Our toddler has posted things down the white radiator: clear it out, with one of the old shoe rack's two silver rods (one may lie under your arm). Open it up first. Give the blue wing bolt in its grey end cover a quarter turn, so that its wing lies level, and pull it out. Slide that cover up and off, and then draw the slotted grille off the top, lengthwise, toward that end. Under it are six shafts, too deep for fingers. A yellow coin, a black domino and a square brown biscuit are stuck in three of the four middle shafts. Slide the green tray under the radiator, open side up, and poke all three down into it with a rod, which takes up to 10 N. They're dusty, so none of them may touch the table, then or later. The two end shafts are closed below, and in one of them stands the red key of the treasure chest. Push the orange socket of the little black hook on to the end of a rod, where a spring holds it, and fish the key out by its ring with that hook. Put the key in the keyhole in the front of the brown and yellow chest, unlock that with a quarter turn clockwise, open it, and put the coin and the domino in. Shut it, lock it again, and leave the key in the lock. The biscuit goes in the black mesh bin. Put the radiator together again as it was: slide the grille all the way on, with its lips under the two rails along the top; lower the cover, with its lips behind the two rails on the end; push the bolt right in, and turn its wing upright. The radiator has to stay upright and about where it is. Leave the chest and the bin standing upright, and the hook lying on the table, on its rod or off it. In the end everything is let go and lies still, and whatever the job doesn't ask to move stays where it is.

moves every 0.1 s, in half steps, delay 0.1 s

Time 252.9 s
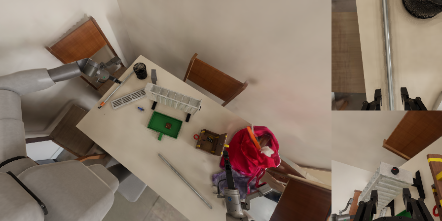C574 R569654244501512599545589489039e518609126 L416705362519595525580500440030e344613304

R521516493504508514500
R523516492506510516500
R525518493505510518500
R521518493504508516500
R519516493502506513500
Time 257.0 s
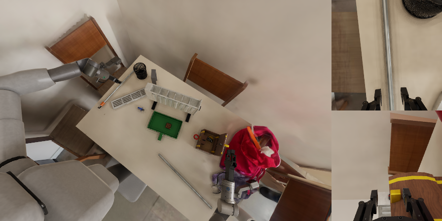C574 R585674245521501598505600498039e510648135 L416705362519595525580500440030e344613304

R498512508
R498510508
R498506508e491518510
R497502510e491516508
R500498508
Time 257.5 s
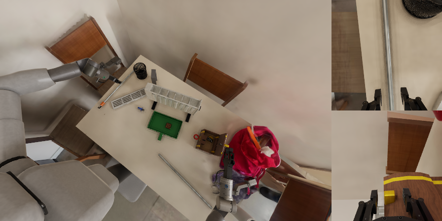C574 R584677247521501598505600498039e509651137 L416705362519595525580500440030e344613304

R498498508
R495500509
R495500511
R495500511
R495500511
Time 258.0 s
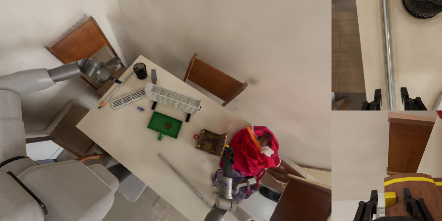C574 R584676249521501598505600498039e509652138 L416705362519595525580500440030e344613304

R495500511
R495500511
R495500511
R493500510
R496500507500500500494e493510504
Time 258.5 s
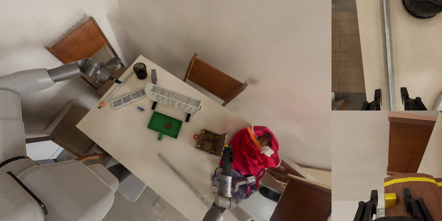C574 R584676251521501598505600498039e509653139 L416705362519595525580500440030e344613304

R497500503500500500494e493508502
R500496500500500500488
R500498500500500500488
R500500500500500500488
R498500499500500500488
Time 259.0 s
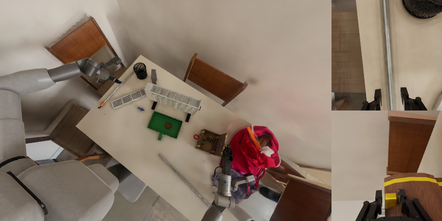C574 R583676252521501598505600498024e508654140 L416705362519595525580500440030e344613304

R498500499500500500488
R498500499500500500490
R500498500500500500494
R500498500500500500494
R500498500500500500494
